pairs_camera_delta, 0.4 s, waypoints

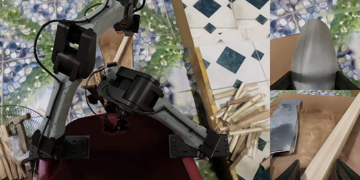R -105 -94 869, -19 -78 60, 98 -21 4, 43. L -26 -277 852, 8 -2 100, 99 13 -8, 51. Camera 912, 0 -26 -96

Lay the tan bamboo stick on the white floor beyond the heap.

R: position x=+26 y=+10 z=-4 rotation rx=+0.0 ry=+1.4 rz=+5.3 grip=-7 | L: position x=+0 y=+0 z=+0 grip=-5
